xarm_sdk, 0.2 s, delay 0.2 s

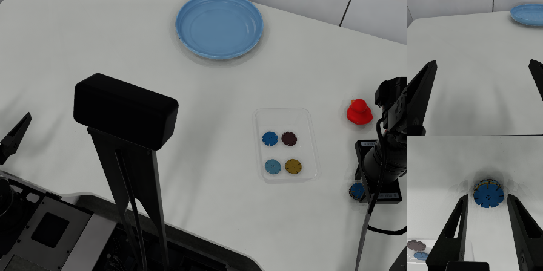R 258 -291 24, 0 0 -100, -92 -40 -1, 41. L 123 325 116, 100 -3 -3, -3 -100 -6, 97. Camera -92 -132 690, 45 18 -87, 37 -93 0
right.set_servo_cartesian([257.9, -290.6, 24.4, -179.7, 0.0, -66.7])
right.set_gripper_position(362)
left.set_servo_cartesian([123.0, 325.0, 115.8, -116.8, -86.1, -65.0])
left.set_gripper_position(850)

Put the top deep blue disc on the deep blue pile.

right.set_servo_cartesian([257.9, -290.7, 22.5, -179.7, 0.1, -66.7])
right.set_gripper_position(300)
